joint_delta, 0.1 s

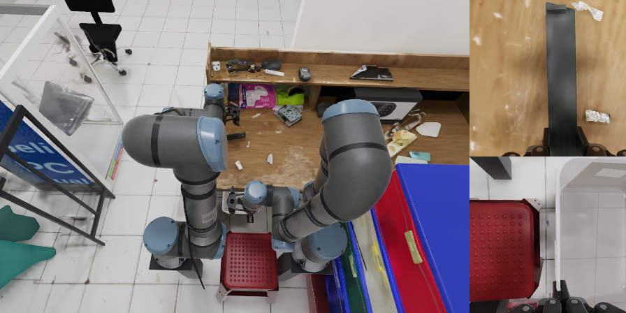R joints -4 -98 -159 -12 84 -4, 176 -34 -53, 10 1 -100, 100 0 10, 3. L joints -91 -106 -117 -45 87 75, 510 109 54, 3 -5 -100, -97 -23 -2, 27. Camera -191 44 1034, 52 -1 -86, 2 -100 2

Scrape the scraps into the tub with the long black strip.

R500500500500500500497 L567560398553500344473
